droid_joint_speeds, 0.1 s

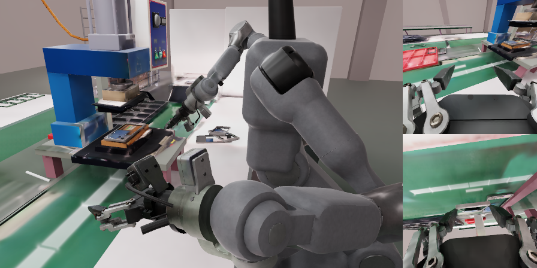R joints -129 -25 65 129 -65 -7 -49, 469 -247 43, 69 1 -73, -1 100 1, 77. L joints 105 -65 -99 -116 -39 22 65, 300 464 203, 90 -35 -27, -37 -93 -2, 88. Camera 34 862 511, 21 -91 -37, -97 -23 1

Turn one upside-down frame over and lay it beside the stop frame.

[-0.10, -0.22, 0.08, -0.25, 0.42, 0.21, 0.12, 0.14, 0.00, 0.00, 0.00, 0.00, 0.00, 0.00, 0.00, 0.00]
